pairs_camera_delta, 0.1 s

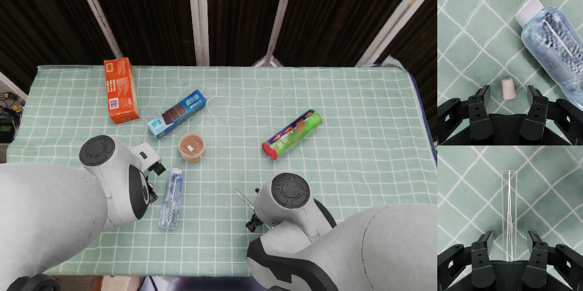R 124 203 795, -2 37 93, -71 65 -27, 48. L -218 129 817, 3 37 93, 67 68 -29, 52. Camera 835, 2 -37 -93

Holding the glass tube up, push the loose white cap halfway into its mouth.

R: position x=+0 y=+0 z=+0 rotation rx=-0.1 ry=+0.1 rz=+0.0 grip=+1 | L: position x=-7 y=+6 z=-3 rotation rx=-0.2 ry=-6.0 rz=-7.0
